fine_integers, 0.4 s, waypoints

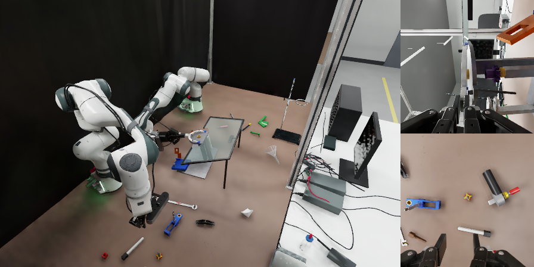R 502 -741 281, -4 4 -100, 3 -100 -4, 40. L 248 -69 180, 91 38 16, 16 3 -99, 8. Camera 954 -1103 1122, -39 70 -60, 88 48 0
50192,-74071,28113,-30989,-510,610,4037,24765,-6935,17982,-12514,8039,-9900,811

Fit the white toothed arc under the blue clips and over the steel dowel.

50172,-74058,28111,-30990,-495,603,4004,26306,-6540,17507,-12219,7764,-10104,3
